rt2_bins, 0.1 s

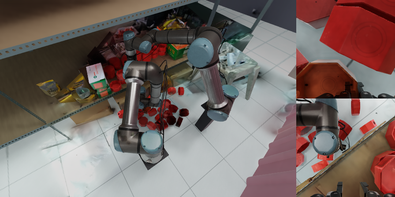R 594 93 494, -1 -1 -100, 63 78 -1, 30. L 489 85 35, 0 0 -100, 78 62 0, 11. Camera -169 439 1279, 48 -31 -82, -54 -84 0

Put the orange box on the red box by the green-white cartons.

0 115 112 129 128 128 128 49 127 128 136 128 128 128 255
